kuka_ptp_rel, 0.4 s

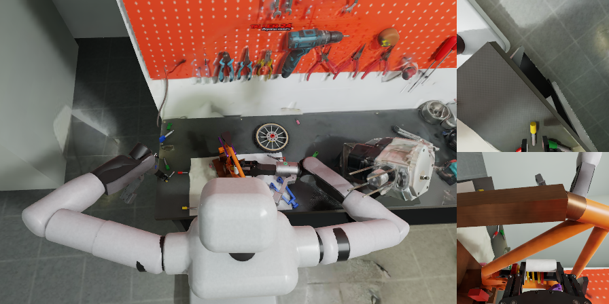R joints 19 63 -46 -109 -39 -45 -10, 329 -26 184, 13 99 -6, 10 5 99, 45. L joints -110 71 129 -111 89 -58 -3, 361 288 56, 15 -11 -98, 60 80 0, 24. Camera -117 42 1152, 47 -3 -88, -5 -100 1

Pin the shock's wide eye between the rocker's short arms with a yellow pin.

R: PTP_REL {A1 0.16, A2 -0.13, A3 -0.12, A4 0.02, A5 0.09, A6 0.12, A7 0.18}
R: GRIP(30.8)
L: GRIP(23.1)
